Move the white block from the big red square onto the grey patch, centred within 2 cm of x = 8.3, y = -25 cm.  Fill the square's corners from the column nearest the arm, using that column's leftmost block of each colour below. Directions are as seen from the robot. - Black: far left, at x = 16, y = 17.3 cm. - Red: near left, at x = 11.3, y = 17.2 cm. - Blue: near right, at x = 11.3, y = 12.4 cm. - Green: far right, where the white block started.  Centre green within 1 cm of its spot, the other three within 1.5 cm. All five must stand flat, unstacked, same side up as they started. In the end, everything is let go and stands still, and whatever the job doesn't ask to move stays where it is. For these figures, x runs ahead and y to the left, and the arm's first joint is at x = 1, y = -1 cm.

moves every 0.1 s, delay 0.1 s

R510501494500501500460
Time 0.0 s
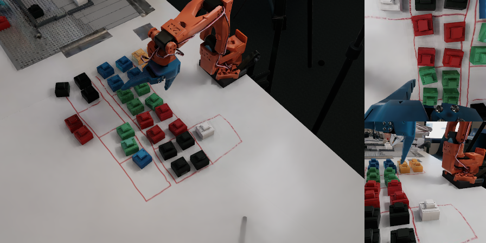C555 R491691409498600502585501553114

R521503486500500500460
R527504482500499500460
R529504482500499500460
R529504481499499500460
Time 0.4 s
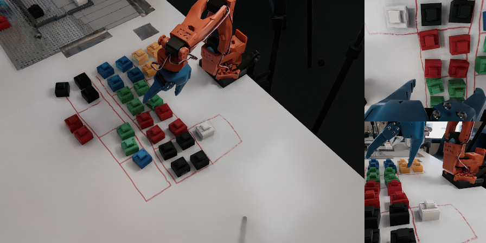C555 R498692405498600502587501549068

R529505481499499500467
R518504489500498500483
R516505491500498500494
R518507489
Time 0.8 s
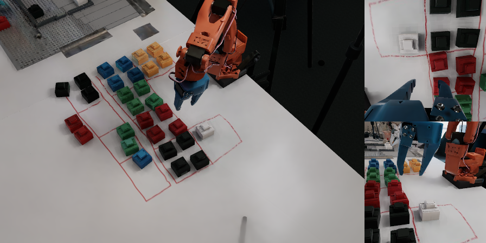C555 R506692398497600499588503547030

R519508489501499500500
R512505494
R510506495
R509506495
